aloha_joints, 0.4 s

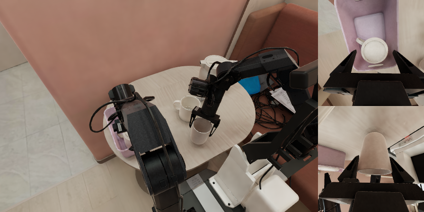R joints 52 130 -106 55 21 112, 219 52 97, -22 37 -90, -85 -53 -1, 75. L joints -4 97 -60 25 -2 7, 340 296 127, 43 -7 -90, -17 -98 0, 100. Camera -39 373 682, 58 -29 -76, -46 -89 -1
[-0.074, 1.689, -1.048, 0.440, -0.042, 0.114, 0.99, 0.902, 2.269, -1.847, 0.952, 0.373, 1.949, 0.74]

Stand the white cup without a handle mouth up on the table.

[-0.072, 1.728, -0.925, 0.280, -0.050, 0.121, 1.00, 0.903, 2.275, -1.791, 0.900, 0.362, 1.947, 0.34]
